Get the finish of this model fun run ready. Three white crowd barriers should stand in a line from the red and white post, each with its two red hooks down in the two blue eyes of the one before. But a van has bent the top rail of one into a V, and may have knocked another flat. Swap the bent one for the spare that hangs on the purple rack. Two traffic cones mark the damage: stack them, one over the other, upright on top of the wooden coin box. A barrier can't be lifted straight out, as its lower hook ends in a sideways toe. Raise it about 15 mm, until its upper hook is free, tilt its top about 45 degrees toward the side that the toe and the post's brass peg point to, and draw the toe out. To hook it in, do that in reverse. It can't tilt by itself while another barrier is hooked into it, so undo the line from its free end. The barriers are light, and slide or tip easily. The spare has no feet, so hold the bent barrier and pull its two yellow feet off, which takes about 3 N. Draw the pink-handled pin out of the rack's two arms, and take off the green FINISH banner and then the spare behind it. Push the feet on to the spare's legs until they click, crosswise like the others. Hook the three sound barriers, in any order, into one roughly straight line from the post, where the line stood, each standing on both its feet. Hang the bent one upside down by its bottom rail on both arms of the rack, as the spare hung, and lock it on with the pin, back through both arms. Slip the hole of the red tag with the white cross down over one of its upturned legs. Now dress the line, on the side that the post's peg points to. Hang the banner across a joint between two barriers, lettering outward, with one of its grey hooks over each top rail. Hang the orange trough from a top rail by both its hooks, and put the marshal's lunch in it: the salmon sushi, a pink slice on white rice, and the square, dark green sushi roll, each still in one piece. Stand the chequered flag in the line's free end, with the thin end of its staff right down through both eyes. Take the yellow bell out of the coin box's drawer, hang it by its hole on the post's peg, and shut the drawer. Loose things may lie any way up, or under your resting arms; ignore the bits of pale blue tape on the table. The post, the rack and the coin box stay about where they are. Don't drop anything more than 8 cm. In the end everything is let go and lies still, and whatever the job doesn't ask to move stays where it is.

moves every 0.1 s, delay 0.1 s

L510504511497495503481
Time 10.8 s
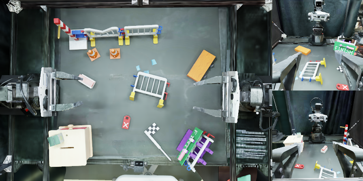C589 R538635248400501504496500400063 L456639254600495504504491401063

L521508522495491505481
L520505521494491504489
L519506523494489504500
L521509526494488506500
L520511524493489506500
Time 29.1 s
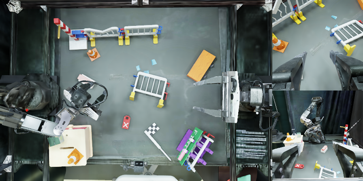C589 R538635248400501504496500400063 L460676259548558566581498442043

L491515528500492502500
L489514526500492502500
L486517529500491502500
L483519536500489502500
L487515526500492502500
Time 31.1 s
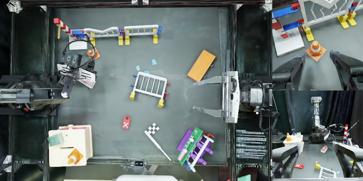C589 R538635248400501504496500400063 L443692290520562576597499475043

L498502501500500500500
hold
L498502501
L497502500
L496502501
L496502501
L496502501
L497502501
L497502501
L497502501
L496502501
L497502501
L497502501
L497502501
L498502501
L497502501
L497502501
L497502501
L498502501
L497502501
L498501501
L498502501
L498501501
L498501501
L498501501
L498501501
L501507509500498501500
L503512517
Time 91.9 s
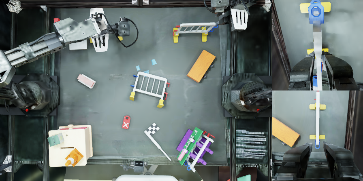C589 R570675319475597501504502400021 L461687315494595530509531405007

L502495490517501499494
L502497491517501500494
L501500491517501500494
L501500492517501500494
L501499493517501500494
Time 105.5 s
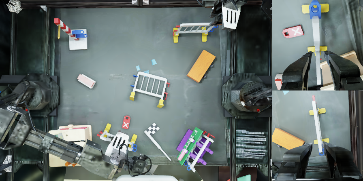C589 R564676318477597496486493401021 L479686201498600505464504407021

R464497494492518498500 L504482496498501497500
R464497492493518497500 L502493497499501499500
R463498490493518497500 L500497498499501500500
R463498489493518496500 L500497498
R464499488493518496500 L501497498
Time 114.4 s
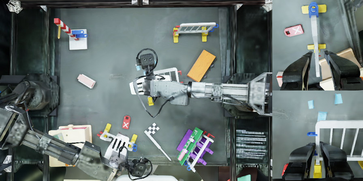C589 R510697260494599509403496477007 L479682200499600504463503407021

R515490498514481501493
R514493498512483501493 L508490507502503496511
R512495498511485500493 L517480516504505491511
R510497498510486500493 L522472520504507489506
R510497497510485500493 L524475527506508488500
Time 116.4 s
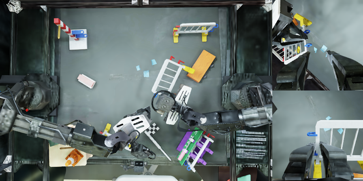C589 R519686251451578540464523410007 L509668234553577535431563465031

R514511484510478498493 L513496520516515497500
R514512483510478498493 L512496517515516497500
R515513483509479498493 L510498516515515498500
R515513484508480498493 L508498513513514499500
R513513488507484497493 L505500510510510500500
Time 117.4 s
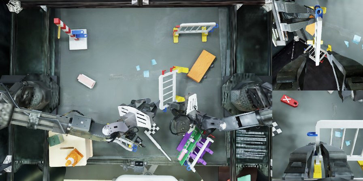C589 R526688238434570525507540408008 L517666241570562535431570516031

R508511497503495497493 L500502505503502501500
R506511499503497497493 L498503504
R504509500502499497493 L498505502
R502508500502499497493 L499506501
R502508501 L499506501
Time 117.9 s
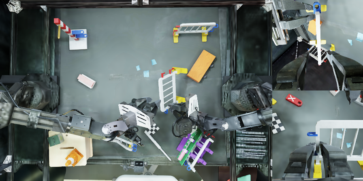C589 R526688237432570523512541410008 L517665241572561535431570521031

R502507500 L499506501
R502507501 L498507502
R501507501 L498506501
R501507501 L498506502
R501507501 L498507501
R501507501 L499507500
R501507501 L498506501
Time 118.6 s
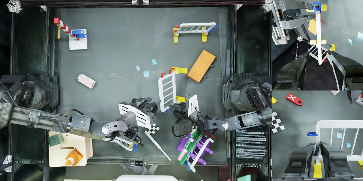C589 R526688237433570523512541410008 L517665241572560535431570521031

R501507501 L498506501
R501507501 L499505501
R501507501 L499506501
R501507501 L499505501
R501507501 L499505500
R501507501 L499505501
R501507501 L499506500
R501507501 L499505502
R501507501 L499505500
R501507501 L499505501
R501507501 L499505500
R501507501 L499506500
R501507501 L499505501
R501507501 L499506501
R501506501 L499505502
R501504500 L499505500
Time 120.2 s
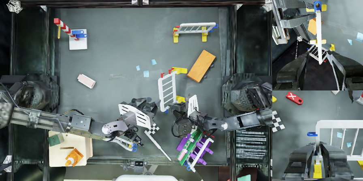C589 R527689237433571523513542410008 L517665241572560535431570521031

R501504501 L499505501
R501504500 L499505500
R501504500 L507509504499500500500
R501503501 L514513508
R501503501 L514512508499499499500
R501503501 L514508509
R501503500 L513507507
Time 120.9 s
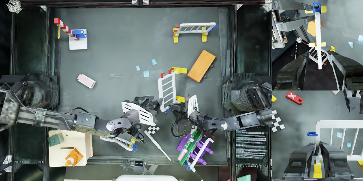C589 R527689237433571523513542410008 L520669243572561534431570520031

R501503500 L512507507
R501503500 L509506506
R501503500 L509505505
R501503501 L508504505
R501503500 L509505505
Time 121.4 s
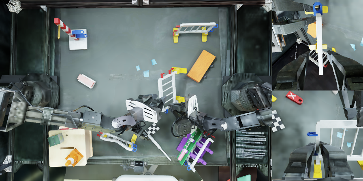C589 R527689237433571523513542410008 L524672244572560534432570521031

R501502500 L507503504
L505502504
R501502500 L503500503
R501502500 L501502502500499500468
L499504501500499501468
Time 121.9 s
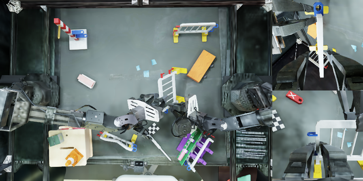C589 R527689237433571524513542410008 L525673245572560534432570521024

L499505501500499501482
L500502500499500500493
L500503500499500500493
L500503500500500500493
L500503501
L500503501
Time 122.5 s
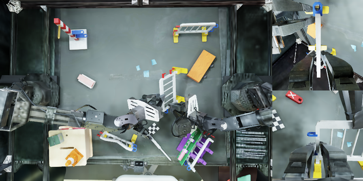C589 R527689237434571524513542410008 L525673245572561534431570520007

L500503500
hold
L500503500
L500502501
L500503500
R500501500500500500514 L500502500
R500500500500500501513 L500502500
R500500500499500501510
L499503500
L499502501
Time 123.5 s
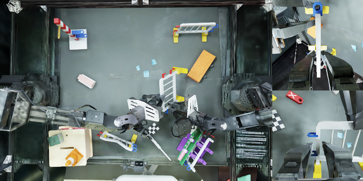C589 R526690236433571523514543411019 L525673245572560534432570520007

R501500502 L499503500
R509494500 L500502500
R517488497500501499500 L500502501
R521483494 L493504513498493501493
R522482493 L486507522497486501493
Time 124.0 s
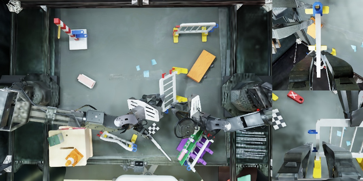C589 R530687236433571523514542410019 L525674245572560534431570520007

R514489496 L481504531496481499493
R507495498 L479499535496479498493
R501499501 L478496535497479497493
R499498500500501501500 L476494534497479496493
R499498500 L475495533498479496493
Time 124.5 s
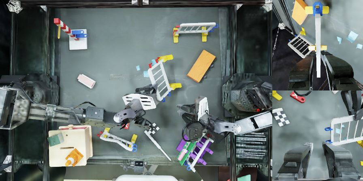C589 R534683235434571524513542410019 L517676257561562549431572495007

R499498500 L475495533498479496493
L474494531499479495493
L472494531500479495493
L472499529501479495493
L472503529502479496493
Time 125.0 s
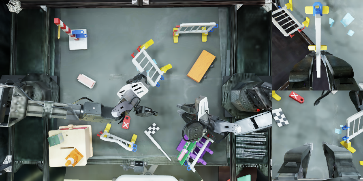C589 R534683235434571524513543410019 L506676270546560565441576472007

L471505528503480496493
L470506527503480495493
L469508527504480495493
L469510526504480495493
L469511525505480495493
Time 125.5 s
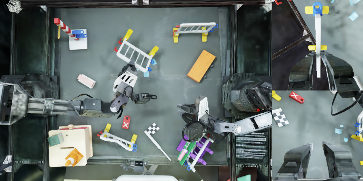C589 R534683235433571524513542410019 L494678282529555578460581458007

L469511525506480494493
L468509523507481494493
L468508522508483494493
L478504515506489496493
L481503513506490497493
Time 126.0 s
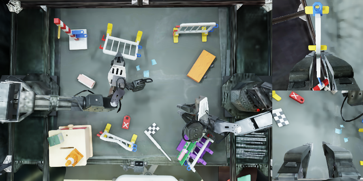C589 R534683235433571524512542410019 L481682291512546588482588456007

L481502512507490496493
L479502513507490496493
L485502510505493498493
L487501509505494498493
L488500508505494498493
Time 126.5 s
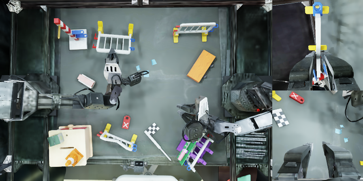C589 R534683235433571524512542410019 L475682294504540592494592460007

L488500508505495498493
L488500508505495498493
L488500508504495499493
L489501507504496500493
L492500506503497500493
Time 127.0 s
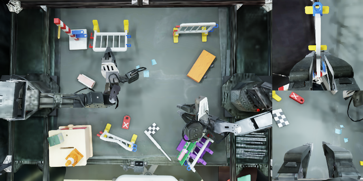C589 R534683235433571524512542410019 L471683296500535594501594465007

L495500504502498500493
L496499503
L498497502
L498497501
L498498502
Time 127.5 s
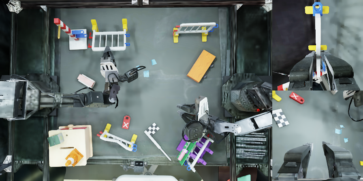C589 R534683235433571524512542410019 L470682297499534594503594466007

L499499502
L498499501
L499498502
L499498502
L499498502
L499498502
L499498502
L499499501
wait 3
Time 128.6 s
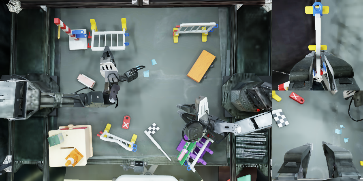C589 R534683235433571524512542410019 L469682297498533594502594467007

hold
L496500499501500499493
L492499498502501498493
L489500497502500498493
L488499497502500498493
L490499496
L491499496502501498493
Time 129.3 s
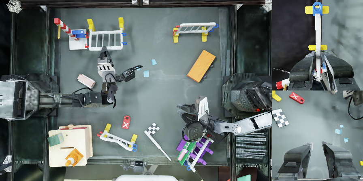C589 R534683235433571524512542410019 L466683297497531595504595469007

L490500496
L491500496502500498493
L493499496
L496498497
L497500498
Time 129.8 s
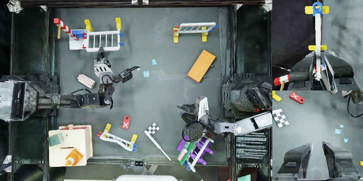C589 R534683235433571524512542410019 L464683296497529596505596471007

L497501499
L497500499
L498500499
L498501498
L498500498
L498500498
L498501498
L498500498
L498500498
L498500498
L498500498
L498501498
L498500498
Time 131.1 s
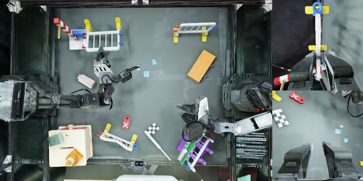C589 R534683235433571524512542410019 L463683296497529596505596471007

L500500499
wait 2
L499503498500500501493
L499506497
L499506498
L499509498
L499510498
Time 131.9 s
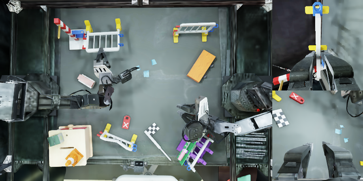C589 R534683235433571524512542410019 L463684296498529596506596471007

L499511499
L499511499
L499508499
L498505499
L499503500
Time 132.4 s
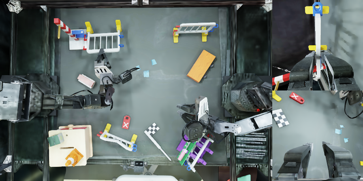C589 R534683235433571524512542410019 L463687296498529596506596471007

L498502501
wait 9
L502495501495500498493
L504490503490500497493
L503487504487499496493
L502487506486499496493
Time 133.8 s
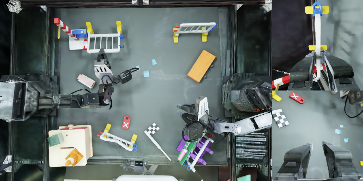C589 R534683235433571524512542410019 L463686296498535593504593465007

L503487506486499496493
L504487506486499496493
L504487506486499495493
L504488506486499495493
L505488507486499495493
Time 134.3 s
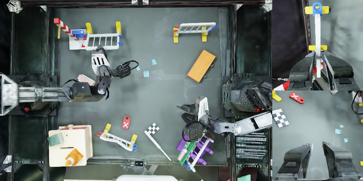C589 R534683235433571524512542410019 L463684299498554584504584446007

L505487508486499496493
L504487509486498496493
L504487509486498495493
L504488509486498495493
L504487510486498495493
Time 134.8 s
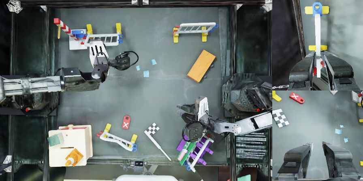C589 R534683235433571524512542410019 L463681302498571571504571430007

L504488511485498495493
L504487512484498495493
L504489513483498496493
L503492514482498497493
L503491514481498496493
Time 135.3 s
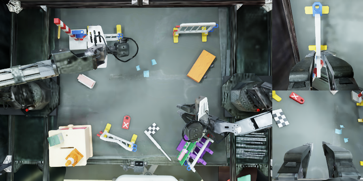C589 R534683235433571524512542410019 L462679307498585552505552415007

L503491516481497496493
L503491516482497496493
L503491516482498497493
L503492512488498497493
L503493512489498497493
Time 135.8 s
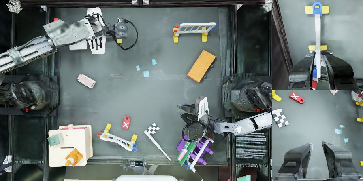C589 R534683235433571524512542410019 L462678312499596527507527404007

L503494511489499497493
L503493511491498497493
L503494510492498497493
L503494511491499497493
L503494511492499497493
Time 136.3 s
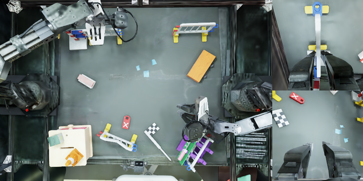C589 R534683235433571524512542410019 L462678315499599512508512401007

L503494508495499497493
L503494506499499497493
L503495502500500498493
L502496501
L502496501
L502497501
L501497501
L502497501
L501496501
L501496501
L501496501
L502496501
L501500502499499498493
L499504502
L499506502
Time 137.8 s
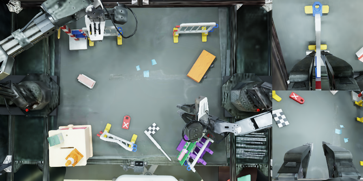C589 R534683235433571524512542410019 L462679317499600506508506400007

L500507502
L500508502
L499509502
L500506502
L500504502500499500515
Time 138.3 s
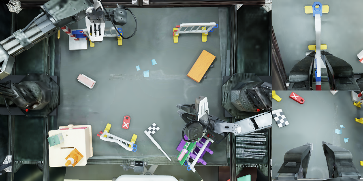C589 R534683235433571524512542410019 L462682317500600505508505400007

L500502502500500500515
L500502502500500500512
hold
L502501501
L502501501
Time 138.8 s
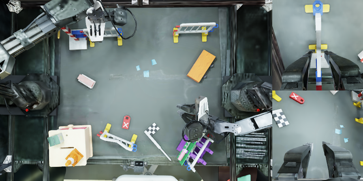C589 R534683235433571524512542410019 L461682317499600506508506400021

L502501501
L503499501
L504498500
L504497500
L504498500
L504498501
L504498501
L504497501
L504497501
L504497501
L504497501
L504497501
L504498501
L503498501
L502499500
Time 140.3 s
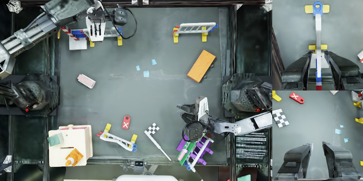C589 R534683235433571524512542410019 L462682317499600505508506400021

hold
hold
R497498515503504497513 L503484500501500498500
R494496530505508495513 L504470500502501497500
R494496530504509495507 L504471499502501497500
R496497533504511494500 L503470497503501496500
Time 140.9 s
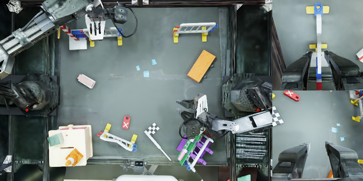C589 R533682240437572529510545411031 L462678317500600506508506401021

R498496536504511493500 L503468494503502495500
R500496540504511492500 L505466492503502495500
R503497542503512491500 L504467487504503493500
R505496542503512490500 L503468484506504492500
R506496540502512490500 L502470483506505491500
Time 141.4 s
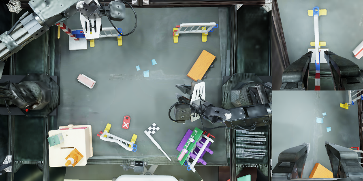C589 R533681256451576543503550414031 L463665315508599511507510401021

R509496540501511489500 L501477483505505493500
R512497540499511488500 L500479485504504493500
R513496538498511489500 L500483487504503494500
R514496537497510490500 L499490491502502497500
R516495537495509489500 L499497495
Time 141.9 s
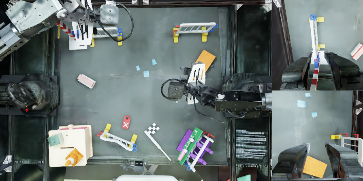C589 R538681274473583549500551414031 L465654310519597517504517402021

R516495535495509490500 L499502497
R519495534492509490500 L499503498
R521495533490507490500 L499503499
R521494531490507492500 L499504499
R521492530489506494500 L499504499
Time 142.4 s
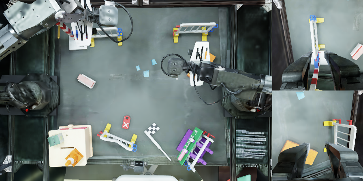C589 R547680289493590542500542409031 L465653309520596518504517402021

R522491530486505495500 L499504499
R521491529487505496500 L499504499
R522489529486503500500 L499504499
R522488528485500503500 L499503499
R521487527486500505500 L499503498
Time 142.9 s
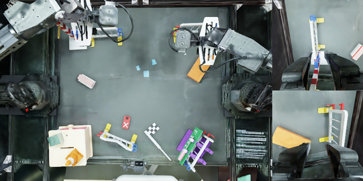C589 R557678301502597524500524403031 L465653309520596518504517402021

R522491528487499508500 L499503499
R520493527489498510500 L499503499
R519494526490499511500 L500502499
R511495517493500508500 L499503498
R508498514496500507500 L500502499
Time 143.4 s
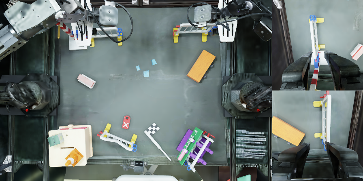C589 R567675312492599506501507400031 L465653309520596518504517402021

R506500512498499507500 L499502499
R507501513498499507500 L499502499
R507501512498500507500 L499502499
R505499510499500506500 L499502499
R504498509500500505500 L500502499
